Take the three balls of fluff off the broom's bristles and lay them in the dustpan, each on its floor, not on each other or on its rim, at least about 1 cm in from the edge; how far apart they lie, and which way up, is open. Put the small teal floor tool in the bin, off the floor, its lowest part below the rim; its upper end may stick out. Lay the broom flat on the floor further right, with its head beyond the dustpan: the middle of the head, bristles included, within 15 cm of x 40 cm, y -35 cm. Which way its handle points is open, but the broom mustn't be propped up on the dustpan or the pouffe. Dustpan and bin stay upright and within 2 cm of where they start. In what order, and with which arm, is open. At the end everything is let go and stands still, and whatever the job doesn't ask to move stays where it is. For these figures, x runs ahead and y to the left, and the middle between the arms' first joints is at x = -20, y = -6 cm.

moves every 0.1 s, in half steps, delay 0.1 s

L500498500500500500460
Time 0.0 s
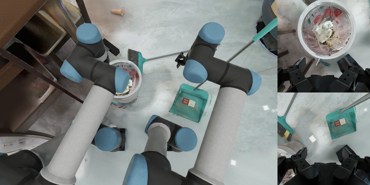C571 R556672335500600500574501433085 L454674336500600498576499435085

L500496500500500500460
L500496500500500500460
L500500500500500500467
L500502498500500500482
L500502498500500500492
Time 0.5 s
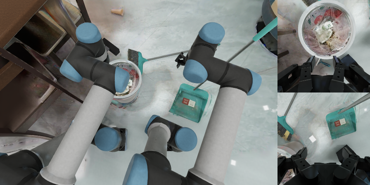C571 R556672335500600500574501433085 L455673336500600499576499435034

hold
hold
L490512496498498500500
L466544490496490502500
L432588479494478504500
L402632461494466506500
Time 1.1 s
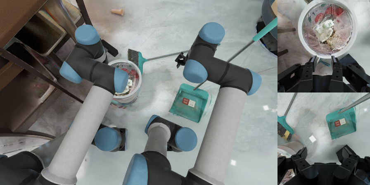C571 R556672335500600500574501433085 L450680335499600497579499439034

L380662435492458506500
L369678405490452506500
L371682375488450504500
L387676353490450504500
L409662343490454504500
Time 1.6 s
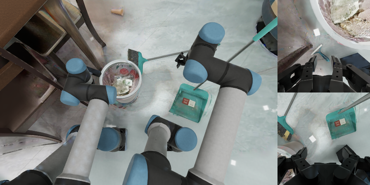C571 R556672335500600501574501433085 L420722309498599488597499474034

L435634352492460504500
L457602374492468502500
L477562416496480502500
L492528462498490500500
L498506492
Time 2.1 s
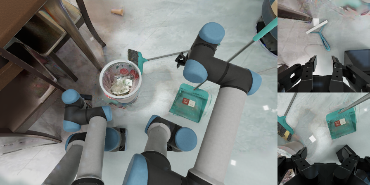C571 R556672335500600501574501433085 L413739288499599483600500492034

hold
hold
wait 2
L498504502
L498514504494498502500
L498530506488498502500
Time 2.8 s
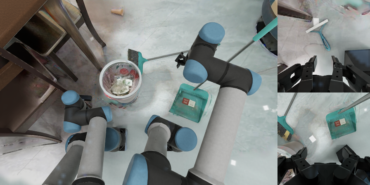C571 R556672335500600501574501433085 L413740289499599483600499493034

L500548506480496504500
L500562506478496504500
L502572502474494506500
L502580496474494506500
L502582490472494508500
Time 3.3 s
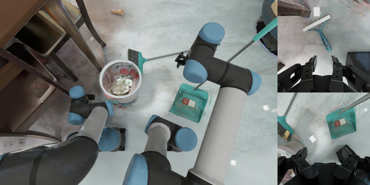C571 R556672335500600501574501433085 L413755289496593464600503497034

L502582484474496510500
L502576478474496510500
L502566474480498508500
L502550476484498506500
L502530484490500504500
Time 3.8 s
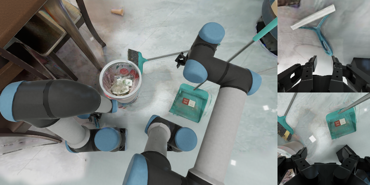C571 R556672335500600501574501433085 L413770285492586450600508499034

L500514492494500502500
L500504498
hold
hold
hold
L500512500500500500512
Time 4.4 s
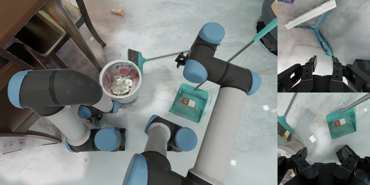C571 R556672335500600501574501433085 L413771284492585448600509499034

L500524500500500500512
L500532500500500500511
L500530500
L498526500
L498524498500498498500
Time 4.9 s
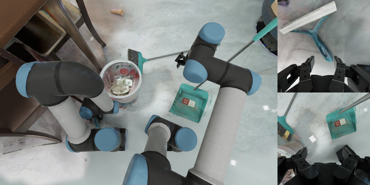C571 R556672335500600501574501433085 L413777284491585448600509499046

L498516498
L500510498
L500506500
L500504500
hold
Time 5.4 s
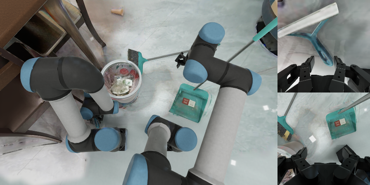C571 R556672335500600501574501433085 L413779284493585448600508500046

L500498500500500500460
L500498500500500500460
L500496500500500500460
L500496500500500500471
L504482502504502500475
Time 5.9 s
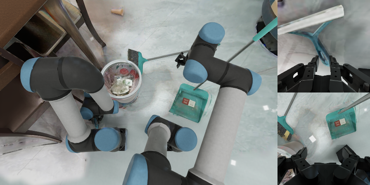C571 R556672335500600501574501433085 L413779284493585448600508500019

L508474500506504502481
L510464502508506502481
L508468500508506502481
L508470500508504502490
L504482498
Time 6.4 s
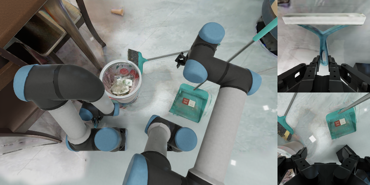C571 R556672335500600501574501433085 L415773284490588453599510497019

L502492500
hold
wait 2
L500496502
L500490510
L500478522504500498490
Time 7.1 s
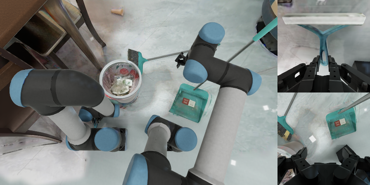C571 R556672335500600501574501433085 L415771284489588453599510497019

L500464536508500496490
L500448546512500496490
L498434550512500496490
L498418550514500496490
L496404546516500494490
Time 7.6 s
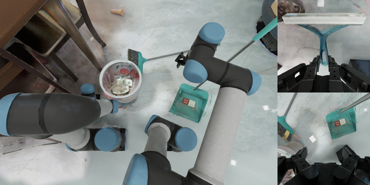C571 R556672335500600500574501433085 L415759294492591460600508497019

L498390540518500494490
L496380528518502496490
L496370514518502496490
L496366496520502496490
L498366480520500496490
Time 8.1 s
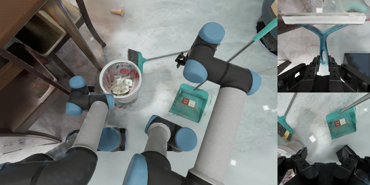C571 R556672335500600500574501433085 L414732299495596473600504497019

L502374464520500496490
L504382452518500496490
L504394442516502498490
L506408438514502498490
L506426438512502500490
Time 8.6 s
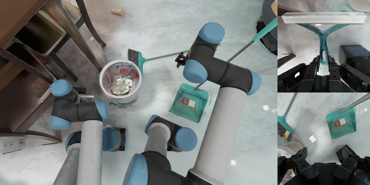C571 R556672335500600500574501433085 L415707288497599485600503496019

L508442444510500498490
L506458456508500500490
L504474472
L502488488
L500496498
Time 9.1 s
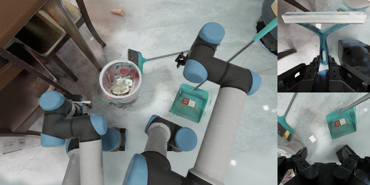C571 R556672335500600500574501433085 L416699279498600491600502496019

hold
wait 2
L506498516504500498490
L522498556508498496490
L553496612516494492490
L591496657520492486490
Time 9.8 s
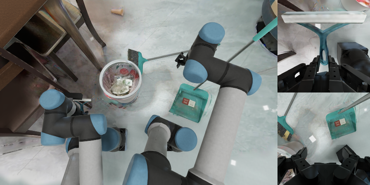C571 R556672335500600500574501433085 L419698287500600495600500498019

L631494677522492478490
L665496673518492472490
L687494649512494470490
L689496615506494470490
L663496577502498476490
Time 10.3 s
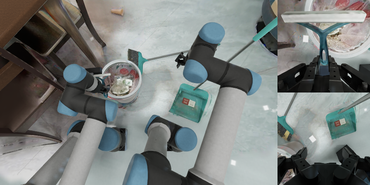C571 R556672335500600500574501433085 L455697323520598508598480502019

L608498541500498484490
L550498516500500492490
L514500504
hold
hold
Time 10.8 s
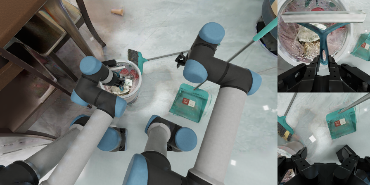C571 R556672335500600500574501433085 L468696328527596509596473503019

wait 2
L500510504
L504532518500502504490
L506566534500504508490
L508600546500506512490
L504628546500506516490
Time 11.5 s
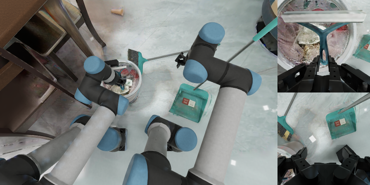C571 R556672335500600500574501433085 L469706333523597509597476501019

L500644540500508518490
L492650528500510518490
L486646514498510516490
L480632502498508516490
L478612492498508514490
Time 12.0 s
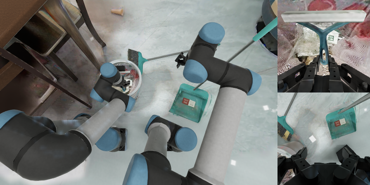C571 R556672335500600500574501433085 L468737339511599507599489495019

L480584490500506512490
L486554490500506508490
L492524494
L496506496
hold
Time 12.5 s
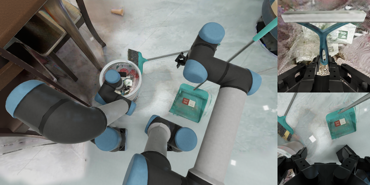C571 R556672335500600500574501433085 L465749338506600507599495492019

hold
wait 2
L500498500500500500523
L500496500500500500523
L500496500500500500523
L500498502500500500514
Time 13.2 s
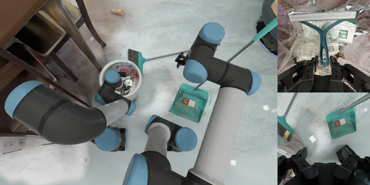C571 R556672335500600500574501433085 L465748338506600507600495492040

hold
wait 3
L500496502
L500486504
L500472508
L500454514500502502500
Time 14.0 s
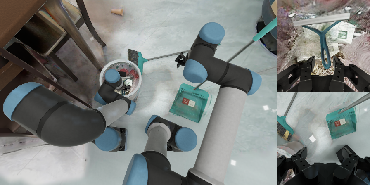C571 R556672335500600500574501433085 L465746338506600507600495492042

L498438516498504502500
L494422514498506502500
L490410510498504502500
L484398502498504502500
L480388494498504502500
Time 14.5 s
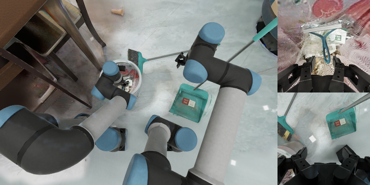C571 R556672335500600500574501433085 L464729341504600505599497488042

L474380482498506502500
L470378472498506502500
L466380464498506504500
L464388456498506502500
L464398450
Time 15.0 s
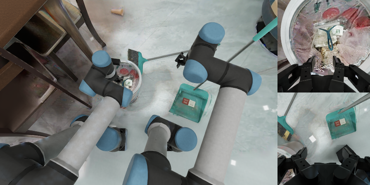C571 R556672335500600500574501433085 L457703334502600502599499484042

L464412448498504502500
L468426452
L476444462
L486466476
L494486490
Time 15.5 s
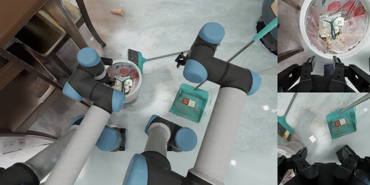C571 R556672335500600500574501433085 L450688324501600501598499482042

L498496498
hold
hold
hold
R500498500500500500460
R500496500500500500460
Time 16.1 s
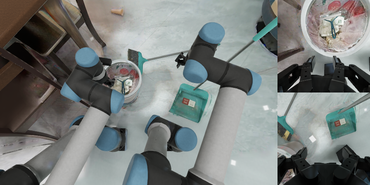C571 R556672335500600500574501433083 L450687324501600502598499482042

R500496500500500500460
R500496500500500500461
R500498500500500500476
R500498502500500500487
hold
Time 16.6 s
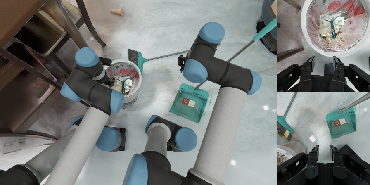C571 R555671335499600500574501433028 L450687324501600502598499482042

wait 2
R498500506
R494506524500496502500
R486516550498490506500
R475528576494486508500
R459544600492482510500
R443560618490478512500
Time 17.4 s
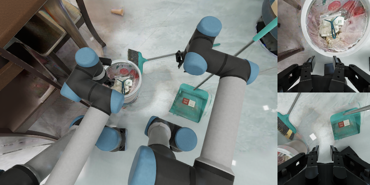C571 R552675347495600497578502438028 L450687324501600502598499482042

R425582631490476514500
R407602635488474516500
R387626633486474516500
R369646623486472516500
R355664607484472514500
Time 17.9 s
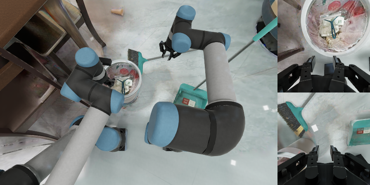C571 R530699376485598486589507454028 L450687324501600502598499482042

R345678585484472512500
R340686563484474510500
R342688539484476510500
R354680519486478508500
R372664501486482508500
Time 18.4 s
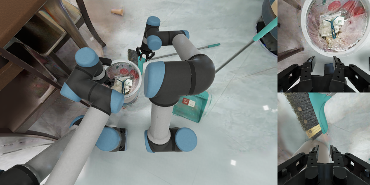C571 R496739390481594471595510472028 L450687324501600502598499482042

R394640489488484506500
R420608485490488504500
R450568488494492502500
R476532494
R492508498
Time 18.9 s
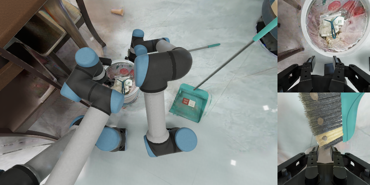C571 R480761388481591463597512479028 L450687324501600502598499482042

hold
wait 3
R498514498
R500526498
R500536498
R500534498
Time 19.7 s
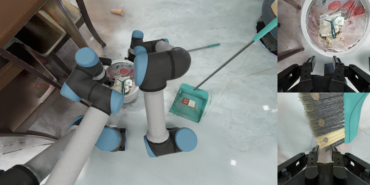C571 R479764388481591464597512479028 L450687324501600502598499482042

R500532496
R500528496
R500518496
R500512496
R500508496
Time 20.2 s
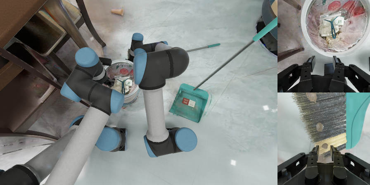C571 R479769388481591464597512479028 L450687324501600502598499482042

R500506496
R502504496
R502502496498500500482
R502502496498500500482
R500502496500500500484
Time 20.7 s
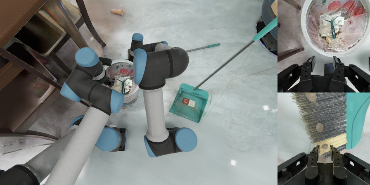C571 R479769388481591463597512479011 L450687324501600502598499482042

hold
R506490500500502496500
R510476502498502492500
R512466502498502488500
R512464504500502488500
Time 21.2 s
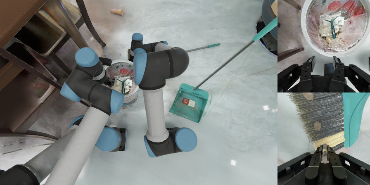C571 R481767387484591462597508478010 L450687324501600502598499482042

R512462504500502488500
R510464504500502488500
R504474504500502494500
R500486504
R498494504
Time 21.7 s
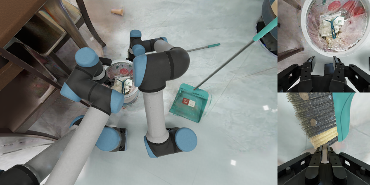C571 R483762387490592462597501476010 L450687324501600502598499482042

R500494504
R500494504
R500496502
hold
hold
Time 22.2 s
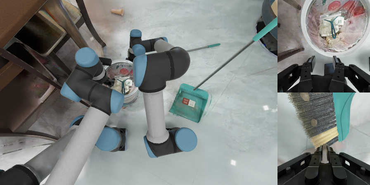C571 R483762387490592462597501476010 L450687324501600502598499482042

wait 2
R510498500502500498500
R534496496
R574494489506502494500
R612492479508506494500
R646490465510508490500
R668488447510510488500
R683488427510510484500
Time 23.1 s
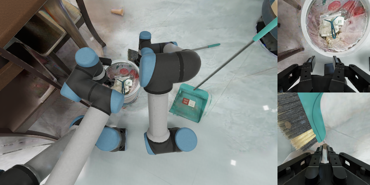C571 R508760382494595468596497472010 L450687324501600502598499482042

R689488405512512484500
R687488383510512482500
R677488361510514480500
R661488345506514478500
R639490333506514478500
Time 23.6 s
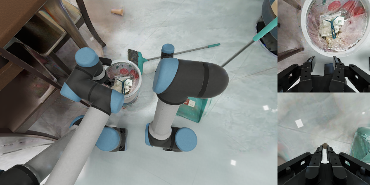C571 R548757355506597476591485462010 L450687324501600502598499482042

R615492329502514480500
R589494331502514480500
R569496341500512482500
R547498358498510484500
R531500382498510488500
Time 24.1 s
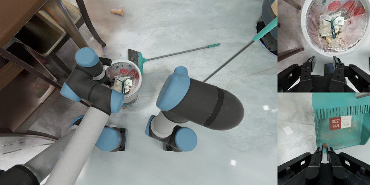C571 R568755319518595476584473453010 L450687324501600502598499482042

R517500410498508490500
R508500444498504494500
R502500474
R500500492
hold
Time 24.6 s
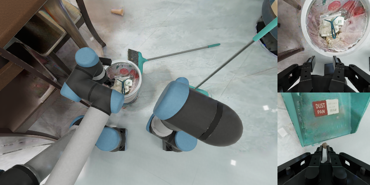C571 R570755307521594474581468451010 L450687324501600502598499482042

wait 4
R502506500
R510516504
R522528508502498502500
R534542512502496504500
R542552510502492506500
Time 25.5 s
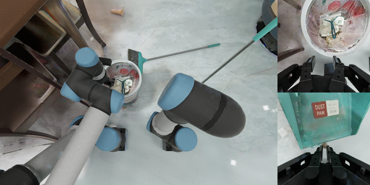C571 R573759308521595475582469452010 L450687324501600502598499482042

R546560508502492506500
R546562502504492506500
R544560498504494506500
R538556492502492504500
R530548492502494504500
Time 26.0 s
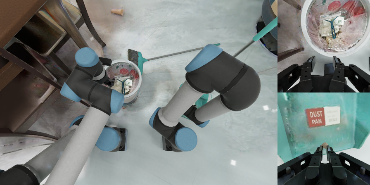C571 R584772308518596478586474456010 L450687324501600502598499482042

R522538490500494502500
R514524494
R506512496
hold
hold
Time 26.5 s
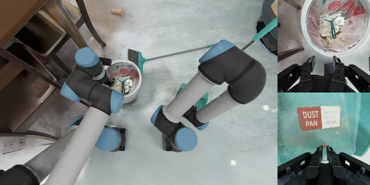C571 R586777307518596479587475458010 L450687324501600502598499482042

hold
hold
R500498500502500500517
R500496502502500500517
R500496500500500500516
